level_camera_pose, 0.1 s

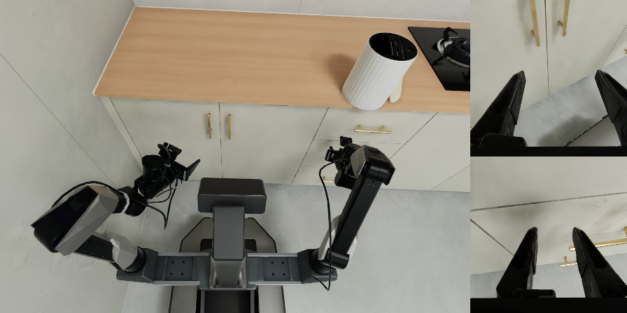R 458 875 608, 15 47 87, 99 1 -17, 39. L -143 725 461, 48 34 81, 86 -1 -51, 74. Camera 836, 2 84 54, 100 -3 0
R614719402515547587599501483039 L464681365548534581586499449074

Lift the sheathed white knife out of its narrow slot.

R619710399514547587599500484060 L464681365548534581586499449075
